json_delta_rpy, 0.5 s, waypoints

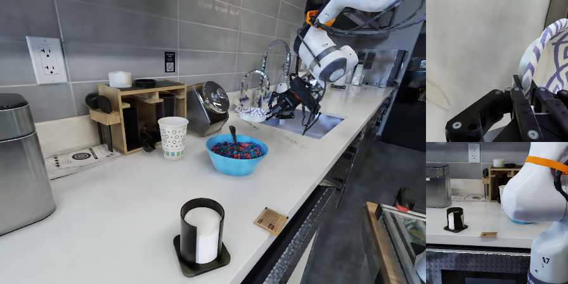R 488 -384 76, 68 6 -73, 72 6 69, 12. Camera 337 483 311, 37 -84 -39, -90 -42 6

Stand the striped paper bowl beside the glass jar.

{"arm": {"position": {"x": 17.2, "y": -6.8, "z": -37.1}, "rotation": {"roll": -0.2, "pitch": 0.5, "yaw": -0.1}}}
